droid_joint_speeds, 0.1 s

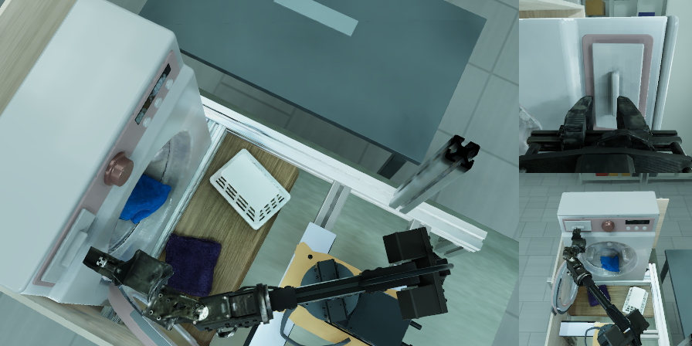R joints 39 -27 28 -76 38 173, 304 126 420, 99 2 -17, 17 -1 99, 23. Camera 86 94 1147, 11 -22 -97, -89 -46 0

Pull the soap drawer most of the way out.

[-0.09, 0.09, -0.06, -0.02, -0.06, 0.02, 0.58]
